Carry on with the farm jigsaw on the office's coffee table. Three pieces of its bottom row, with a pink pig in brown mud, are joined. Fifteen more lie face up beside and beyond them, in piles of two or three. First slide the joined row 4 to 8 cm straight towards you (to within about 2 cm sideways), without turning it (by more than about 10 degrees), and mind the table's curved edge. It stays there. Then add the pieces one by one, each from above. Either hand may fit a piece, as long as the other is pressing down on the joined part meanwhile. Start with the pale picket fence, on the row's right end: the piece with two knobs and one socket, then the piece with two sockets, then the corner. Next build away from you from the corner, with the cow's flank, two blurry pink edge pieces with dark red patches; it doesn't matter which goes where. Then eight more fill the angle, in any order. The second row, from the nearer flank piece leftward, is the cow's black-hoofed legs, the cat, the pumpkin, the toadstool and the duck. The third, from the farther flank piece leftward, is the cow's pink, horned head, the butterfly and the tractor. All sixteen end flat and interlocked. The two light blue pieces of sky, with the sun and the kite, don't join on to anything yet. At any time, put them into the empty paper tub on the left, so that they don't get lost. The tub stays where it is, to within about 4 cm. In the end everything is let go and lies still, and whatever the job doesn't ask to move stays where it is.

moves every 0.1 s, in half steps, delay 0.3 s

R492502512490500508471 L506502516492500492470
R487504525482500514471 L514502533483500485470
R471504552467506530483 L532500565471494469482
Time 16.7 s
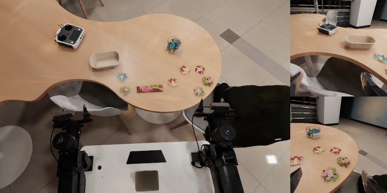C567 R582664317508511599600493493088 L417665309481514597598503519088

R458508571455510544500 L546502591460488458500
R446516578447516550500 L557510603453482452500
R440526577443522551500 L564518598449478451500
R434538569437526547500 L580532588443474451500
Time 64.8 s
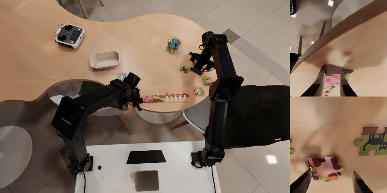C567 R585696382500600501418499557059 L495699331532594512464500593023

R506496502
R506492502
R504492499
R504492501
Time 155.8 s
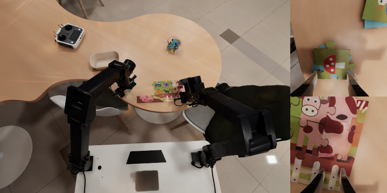C567 R560700334491593535597501522023 L475697343500600500569500572045

R502506494 L621490537495594505500
R502506494 L610498515499610504500
R502506494 L579508490503614503500
R502506494 L549512480503614503500
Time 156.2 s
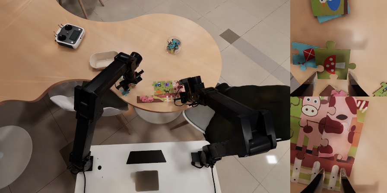C567 R560700334491593535597501522023 L490692352501600503589498545045

R502506494 L534518480503614505500
R502506494 L525520478496616507500
R502506494 L517512484494616509500
R502506494 L509514484494616509500
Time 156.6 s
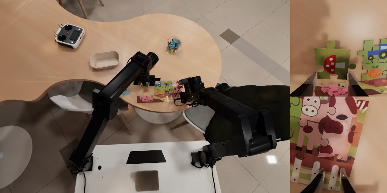C567 R560700334491593535597501522023 L501694349501600503597500475045

R502506494 L501518482494616509500
R502506494 L501514488497610503500
R502506494 L503510490498606501500
R502506494 L508504494501580498500
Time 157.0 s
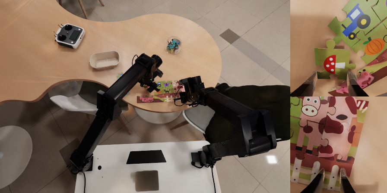C567 R560700334491593535597501522023 L503697346498600499549500413045

R502506494 L508500494501556498500
R502506494 L507500496501528498500
R502506494 L507500498501512498500
R502506494 L506498500
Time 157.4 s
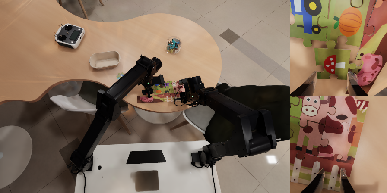C567 R560700334491593535597501522023 L503698345498600499508499400045

R502506494 L506496500
R502506494 L505496497
R502506494 L505496497
R502506494 L505498497
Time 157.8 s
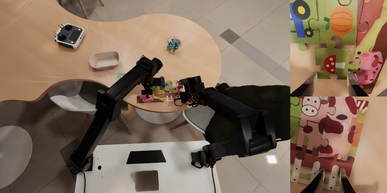C567 R560700334491593535597501522023 L503698345498600499503499400045

R502506494 L504500499
R502506494
R502506494
R502506494
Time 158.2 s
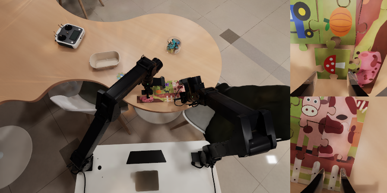C567 R560700334491593535597501522023 L503698345498600500503500400045

R502506494
R501506496 L499504496
R501504496 L500506494500498500500
R501504496 L502506494
R501504498 L503502497501496498500
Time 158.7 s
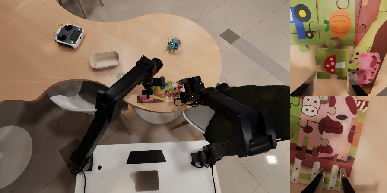C567 R560700334491593535597501522023 L503698345498600499503499400045

R501502498 L503502497
hold
hold
R501502498
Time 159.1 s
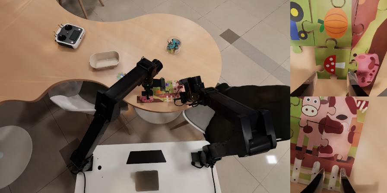C567 R560700334491593535597501522023 L504699343499600499503499400045

R501502498
hold
hold
hold
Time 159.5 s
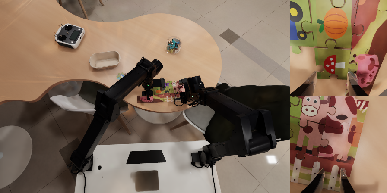C567 R560700334491593535597501522023 L504699343499600499504499400045

R501502498
hold
L500500500500500500514
L500500500500500500509
L500500500500500500505
R501502498
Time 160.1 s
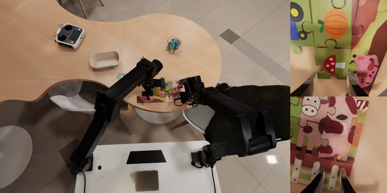C567 R560700334491593535597501522023 L504699343499600499504499400049

R501502498 L501500498
R501502498 L501502498
R501502498
R501502498
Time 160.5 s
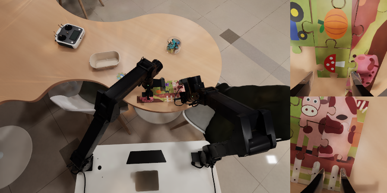C567 R560700334491593535597501522023 L504699343499600499504499400054

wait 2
R501502498
L498490501500500500510
L498480501500500500510
L485458517501496498505
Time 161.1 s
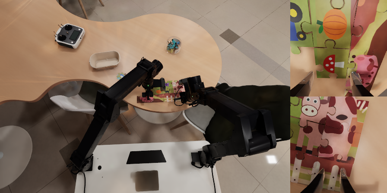C567 R560700334491593535597501522023 L504699343499600499504499400054

L471444531501492498500
L435452563508484492500
L402472585513478489500
L387482602514474487500
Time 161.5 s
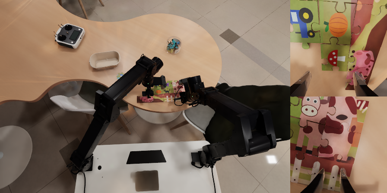C567 R560700334491593535597501522023 L504690347502600502506502400063

L387484602514476487500
L404502571506478491500
L420520551502478494500
L440532529497478495500
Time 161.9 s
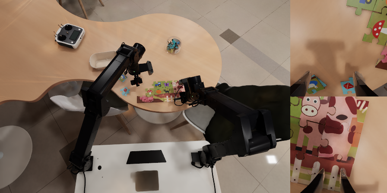C567 R560700334491593535597501522023 L482686364508599510525508403063

L448540517497476495500
L461542508490474497500
L475536508488474499500
L485528500490472499500
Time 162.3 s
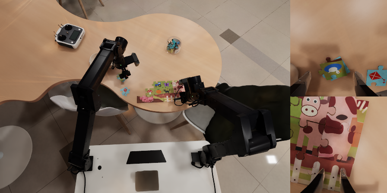C567 R560700334491593535597501522023 L468691370509599511539506408063

L489528489490472499500
L493516494494474498500
L496504501499474498500
L494502500501480498500
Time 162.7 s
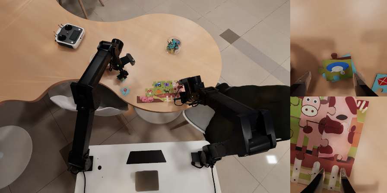C567 R560700334491593535597501522023 L464696371508599506554501416063

L492504498501486498500
L496502501501494498500
L499500504
hold
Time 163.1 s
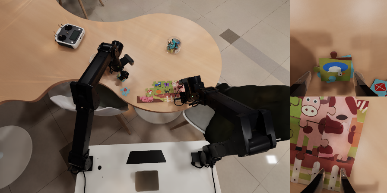C567 R560700334491593535597501522023 L464697370508600506564500424063

hold
hold
hold
hold
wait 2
